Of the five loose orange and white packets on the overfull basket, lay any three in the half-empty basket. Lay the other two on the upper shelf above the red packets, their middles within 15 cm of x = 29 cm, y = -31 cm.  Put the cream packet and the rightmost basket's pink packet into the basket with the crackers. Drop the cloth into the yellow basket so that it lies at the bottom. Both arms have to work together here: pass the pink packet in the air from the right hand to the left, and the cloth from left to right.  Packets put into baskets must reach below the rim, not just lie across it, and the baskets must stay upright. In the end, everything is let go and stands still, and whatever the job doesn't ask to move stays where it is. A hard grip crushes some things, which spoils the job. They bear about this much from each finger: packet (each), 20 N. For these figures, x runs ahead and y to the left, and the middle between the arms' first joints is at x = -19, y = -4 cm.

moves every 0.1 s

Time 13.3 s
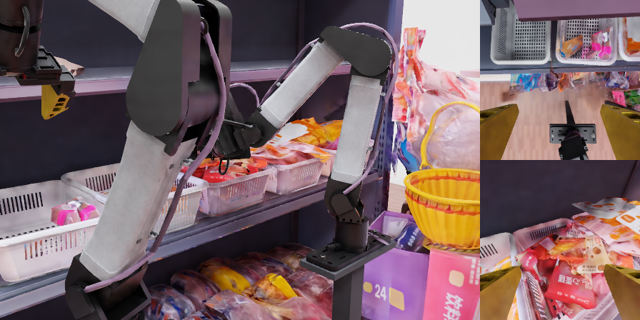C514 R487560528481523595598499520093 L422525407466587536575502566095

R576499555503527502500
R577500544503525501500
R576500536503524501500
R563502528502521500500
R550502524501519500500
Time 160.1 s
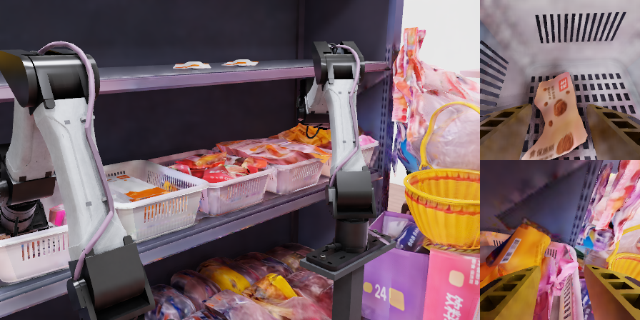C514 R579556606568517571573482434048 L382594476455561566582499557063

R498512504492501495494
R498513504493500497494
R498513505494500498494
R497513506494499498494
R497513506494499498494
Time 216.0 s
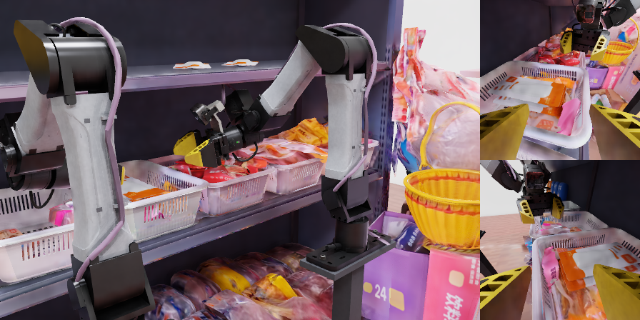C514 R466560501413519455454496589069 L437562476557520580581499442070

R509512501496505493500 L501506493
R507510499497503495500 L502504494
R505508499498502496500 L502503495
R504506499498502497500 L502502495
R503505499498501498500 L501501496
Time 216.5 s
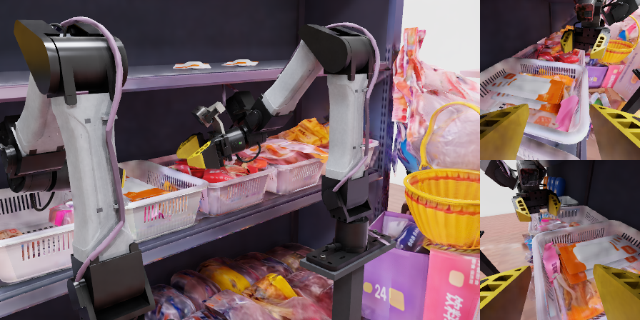C514 R468561501412522457456500590069 L437563475557521579581498442070

R503505499 L500500498
R503504499
R502503500
hold
hold
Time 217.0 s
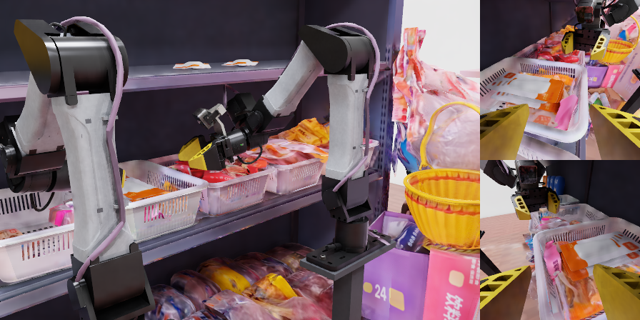C514 R469562501412522458457502590069 L437563474557521579582498442070

hold
R505500502500502499510 L498505502498496504525
R510500504500503499510 L497511503496493509525
R520499511500506499506 L499517505493488517514
R528498516500508500500 L500521507491485523500
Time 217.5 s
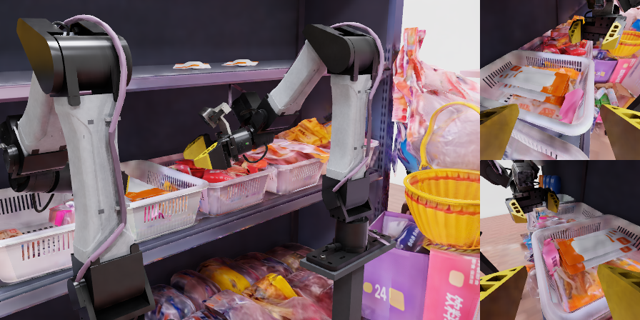C514 R472562504410523463462502593079 L436566474548530583586503449094

R535498520499510500500 L507524508489483528500
R538497521499510500500 L508527508487481532500
R536496519499509501500 L504529506486482534500
R534495517499508502500 L499528506486483536500
R525493512499505503500 L496530503483485535500
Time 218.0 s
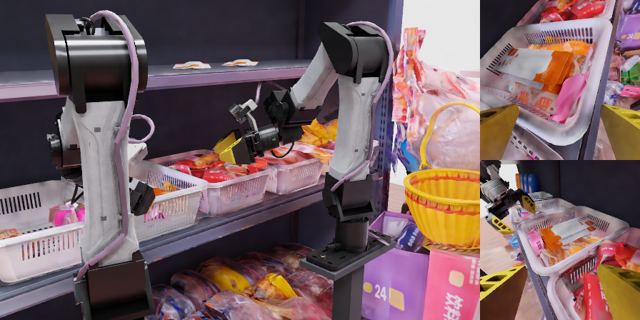C514 R487562516405525481481502598079 L443575476519556581586530459094

R517492509500503503500 L497533499481486534500
R507492502500500503500 L500534495474491528500
R501490500501498503500 L502533493468494522500
R499490499501497504500 L500525498467495514500
R498490499501497504500 L500522498467495508500
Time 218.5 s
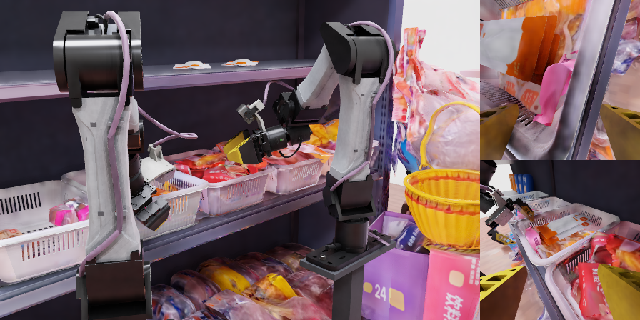C514 R491562517405526484485503599079 L447584477496580559578540451094

R498490500501497504500 L500518500473492504500
R498490500501497504500 L503516503479490501500
R498491500501498503500 L506514505485491500500
R499495500 L507511509490493500500
L505507507494495500500
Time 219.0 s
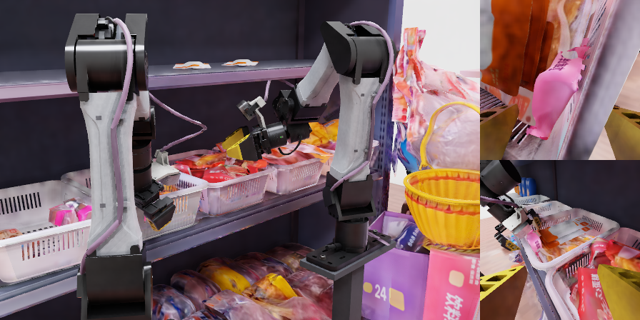C514 R491560517404523483482501598079 L448588480491591541581531450094

L504505505497496500500
L502504503498497500500
L503503504
L503503505
L503503505
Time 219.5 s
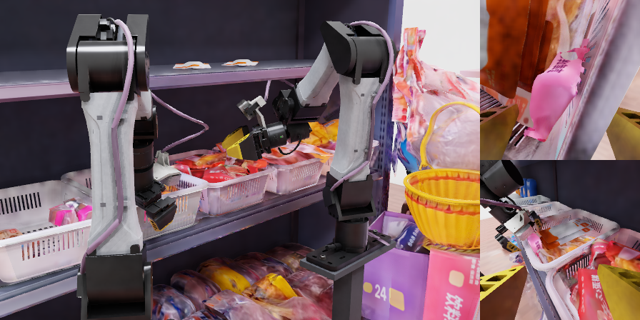C514 R490559517404523482482501598079 L448588480490592539582530451094

L502502505
L501501503
L500500502
hold
hold
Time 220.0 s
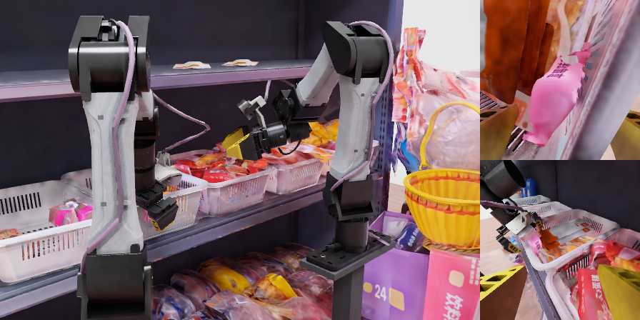C514 R490559517404523482482501598079 L448589481490592538582529451094

L501501502499497502500
L502502503498494503500
L503503504498493504500
L503503503498492504500
L501503502498493504500
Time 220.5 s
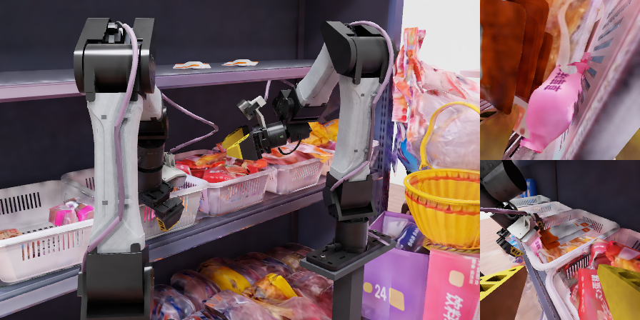C514 R490559517404523482482501598079 L450590483484592536584532455094

L502502502498494503500
L503502503498495502500
L504502504499496502500
L503501502499497501500
L503501502
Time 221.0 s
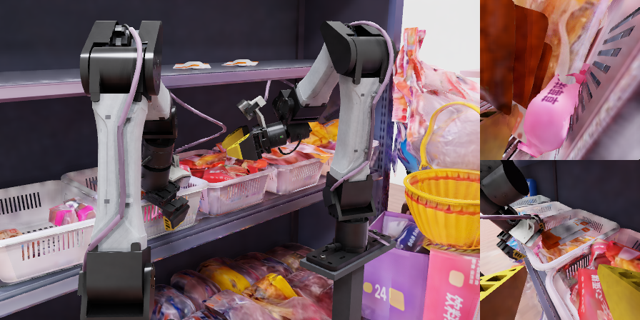C514 R490559517404523482482501598079 L452590485480592534585533459094

L504501503
L505501504
L506502504500498500500
L506502504
L505502504
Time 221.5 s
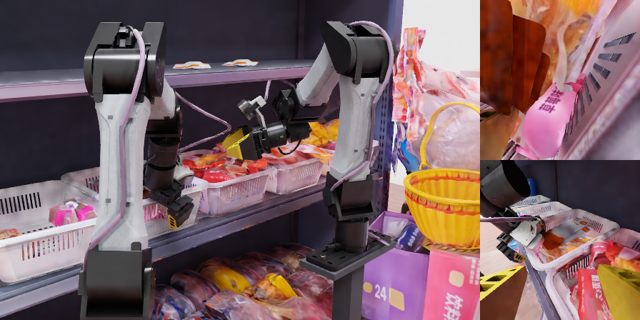C514 R490559517404523482482501598079 L454590486479592534586534461094

L506501505500498499500
L506501505
L506501505
L506501505
L506501505
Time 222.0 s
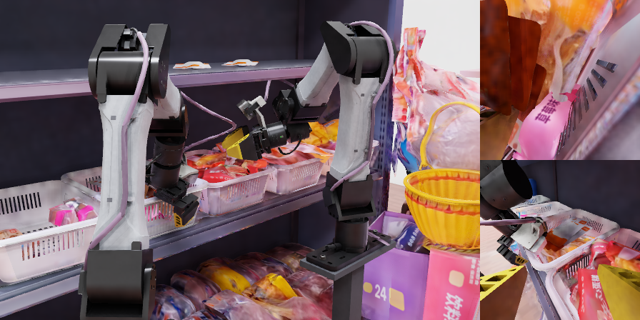C514 R490559517404523482482501598079 L456590489480592533586533462094

L504501504
L502501502
hold
hold
hold
L502501502
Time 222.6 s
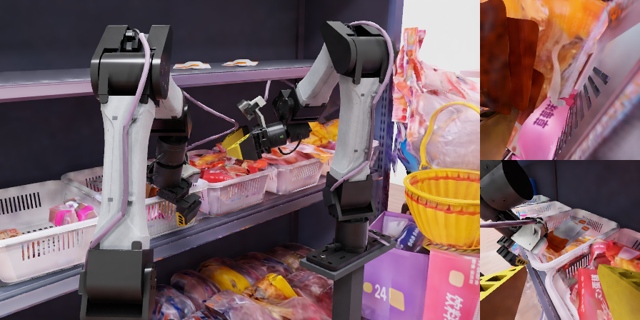C514 R490559517404523483482501598079 L457590490480592533587533462094

L504501504
L505501504
L506500504
L506500505
L505500505500501500500
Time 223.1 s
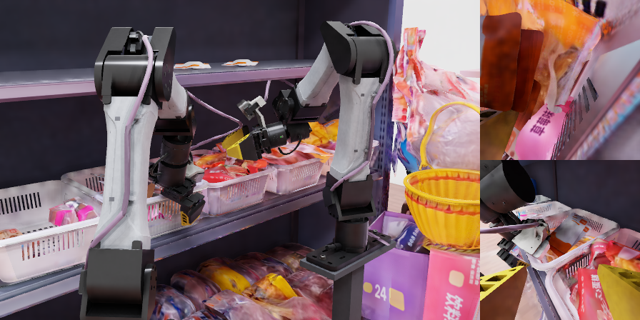C514 R490559517404523483482501598079 L460590492480592533586533462094

L505501505
L505501505
L505500505500501501500
L505500506
L505499506500502501500
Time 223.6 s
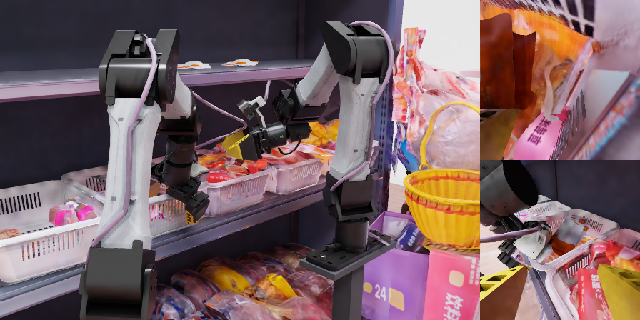C514 R490559517404523483482501598079 L462591494480592534586533461094

L504500506
L503500504
hold
hold
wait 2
L499498498501505500500
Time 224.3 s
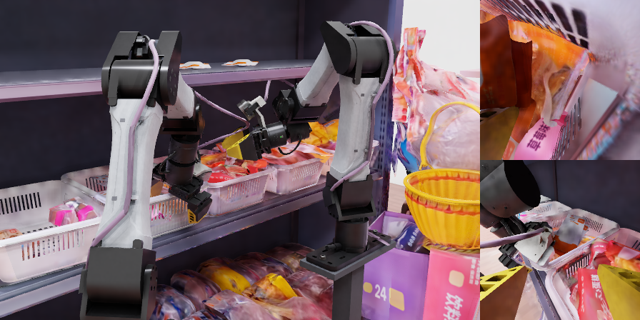C514 R490560517404523483482501598079 L463591495480592534585533460094

L499496496502509499500
L498495493502510498500
L497492491502510497500
L497491490502509497500
L495489492503508497500
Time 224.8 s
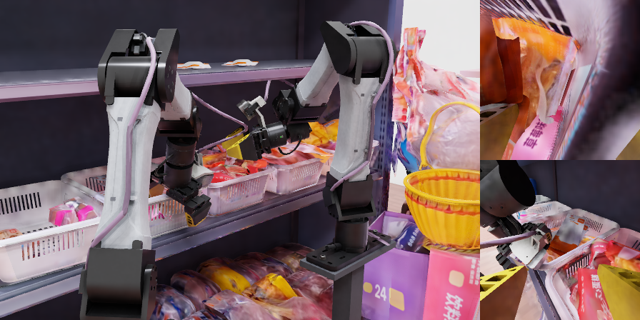C514 R490560517404523483482501598079 L463591493484592535581532451094

L495488494504506498500
L497488495505506497500
L498487495505506497500
L498487493505505497500
L498487493505505497500
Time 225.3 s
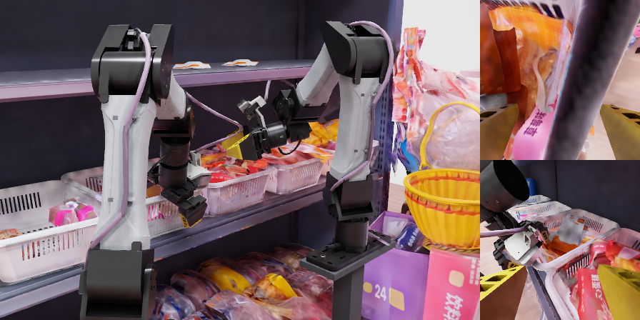C514 R490560517404523483482501598079 L462590490487592536578532447094

L499488495505505497500
L499488495505505497500
L499489494505505497500
L499489492505505496500
L500488492505505496500
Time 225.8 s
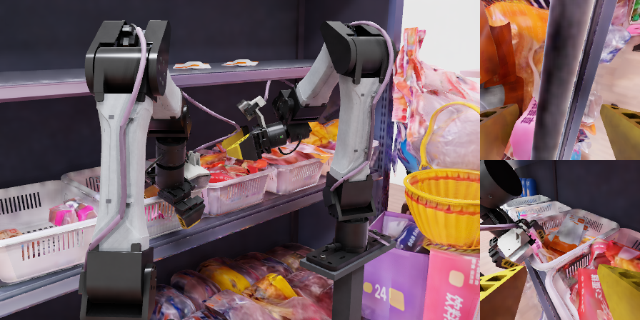C514 R490560517404523483482501598079 L462589486490592537576531443094

L500488495505505496500
L501488495505505496500
L501489494504506496500
L501490492504506495500
L502490491504507495500
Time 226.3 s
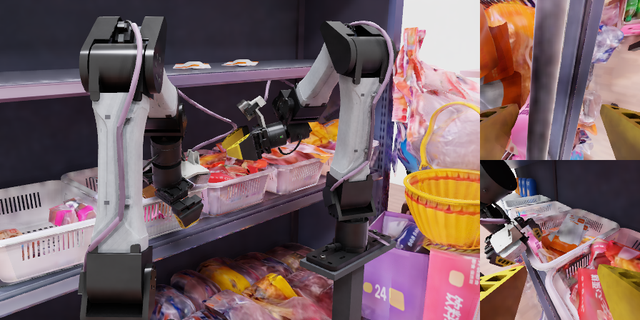C514 R490560517404523483482501598079 L462588484494592538574530440094

L502490493504506495500
L503491493504507494500
L504491493505507493500
L504491491504508492500
L505490491504508492500
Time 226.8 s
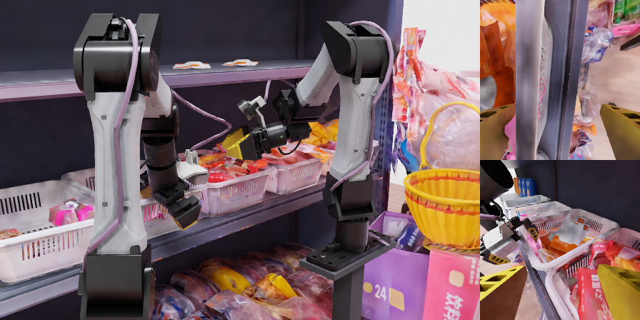C514 R490560517404523483482501598079 L463588481502592539571526435094

L505490493505508492500
L505491491504508492500
L504492491504508492500
L504491491504508491500
L504492490504508491500
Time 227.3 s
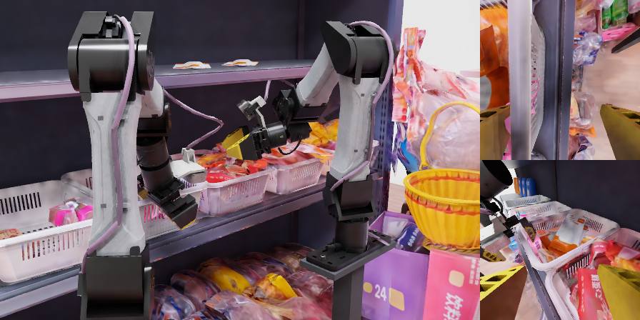C514 R490560517404523483482501598079 L463587478511591539568522430094

L504492491504507492500
L503492491504505494500
L501492491504504494500
L500492492504503495500
L500492495504502496500
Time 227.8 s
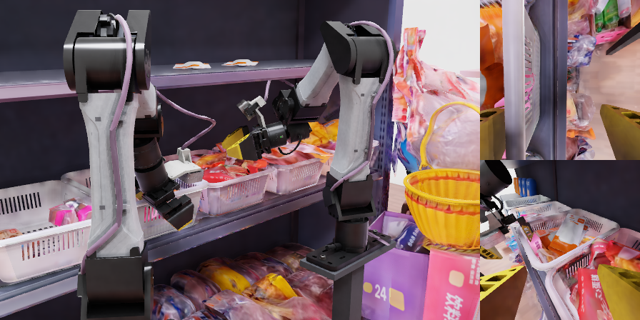C514 R490560517404523483482501598079 L462586475516591539567519428094

L502493497503502496500
L503494497503502497500
L503494497503502497500
L502494497503502497500
L502494498503502497500
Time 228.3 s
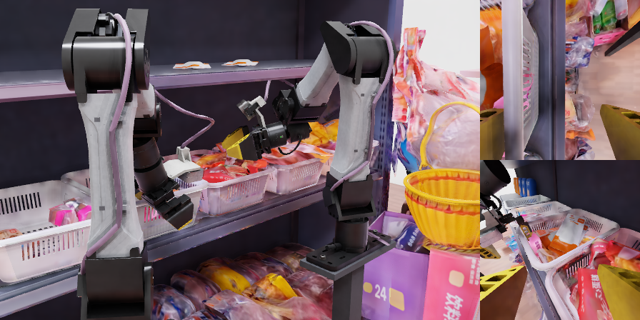C514 R490560517404523483482501598079 L463586474518590540567519428094

L501496500502501498500
L501498501
hold
hold
hold
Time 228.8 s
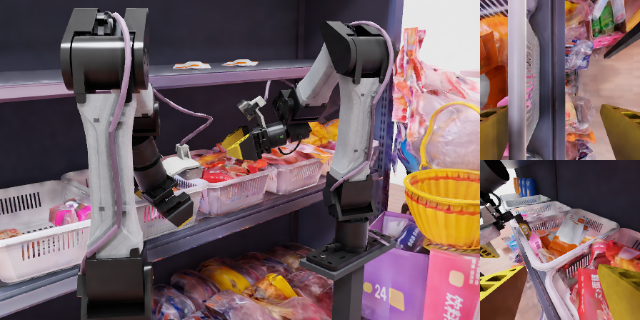C514 R490560517404523483482501598079 L463585474520589541566519428094

hold
L499502500
L499503501
L499504501
L499504500
L499505499
L499506499
L499506499
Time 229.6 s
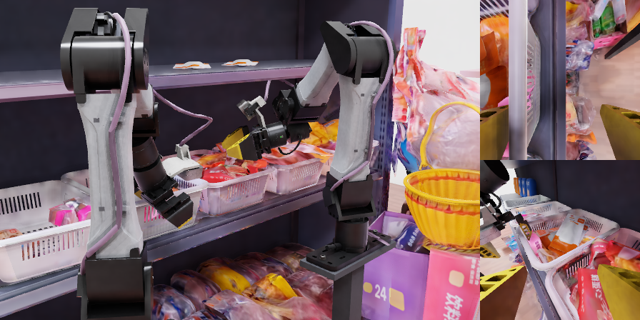C514 R490560517404523483482501598079 L463585475520589542566519428094

L499506500
L500507500
L500507500
L500508499
L500509499498500499500
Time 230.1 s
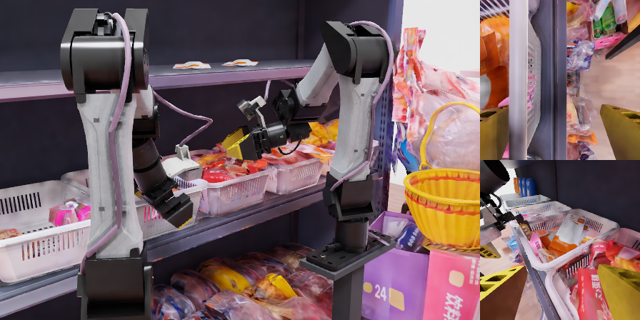C514 R490560517404523483482501598079 L463585475520588543566520428094

L499509499
L499509499
L500510499497500499500
L501511499497500499500
L501511499497500500500
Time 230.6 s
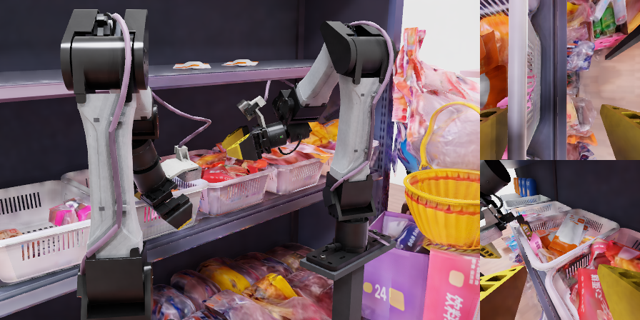C514 R490560517404523483482501598079 L463586475520588543567520428094

L500511499497499500500
L500511499497499500500
L500511499497500500500
L500512498496500500500
L500512498496499499500
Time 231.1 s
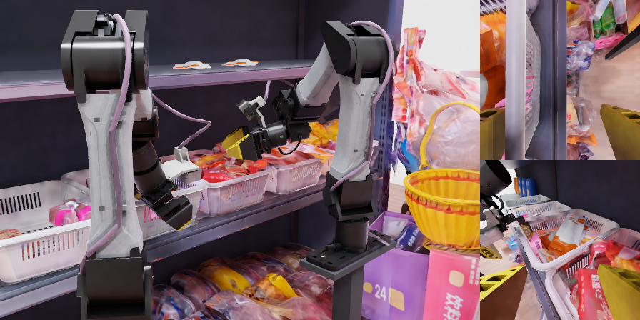C514 R490560517404523483482501598079 L463586475520588542567519428094

L500511498497499499500
L500510499
L500509499
L500508499
L500509498
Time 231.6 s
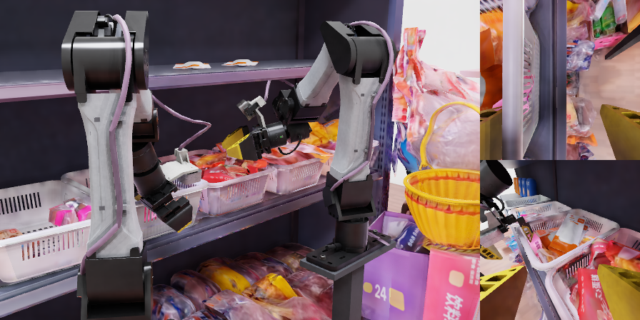C514 R490560517404523483482501598079 L463587475520588542567519428094

L500509498497500500500
L500508498
L500500500500500500500
L500500500
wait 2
L499500500
L499500501499500500500
L498500501
L497500502
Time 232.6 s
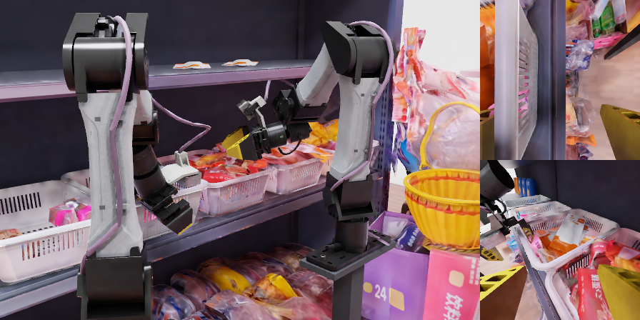C514 R490560517404523483482501598079 L463589475521589541567518428094

L497499503
L496499504
L496499504
L495499504498500501500
L495498505
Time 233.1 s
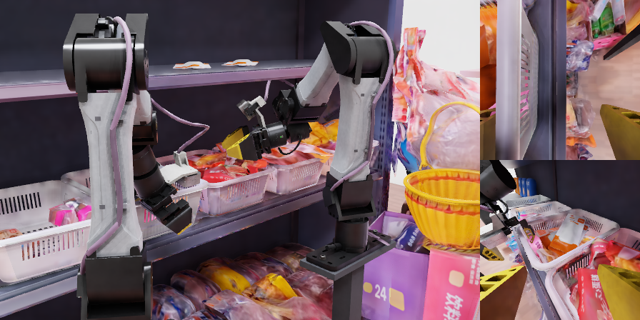C514 R490560517404523483482501598079 L463589476522589541567517428094

L494498505
L495499503
L496500501
L496499501
L497499501
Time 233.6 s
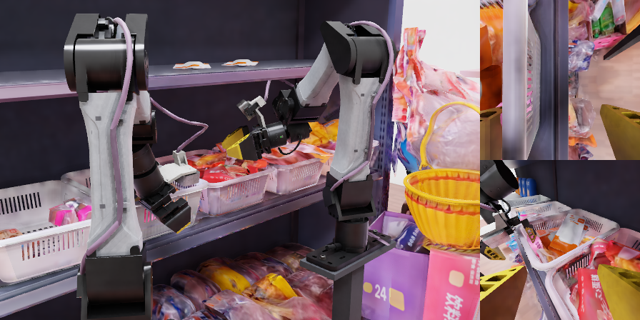C514 R490560517404523483482501598079 L462589477522589540567517427094

L497499501
L497499501
L497499501
L497499500
L498500500
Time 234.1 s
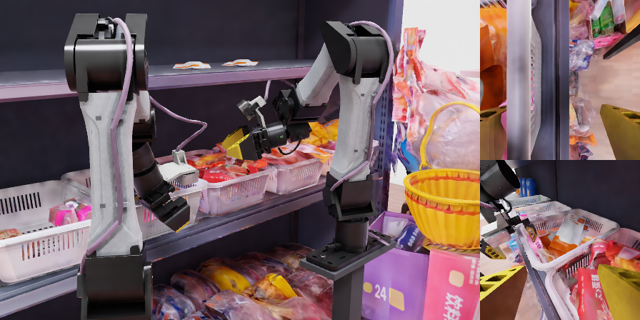C514 R490560517404523483482501598079 L462588477522589540567516427094

hold
hold
hold
hold
L499500498
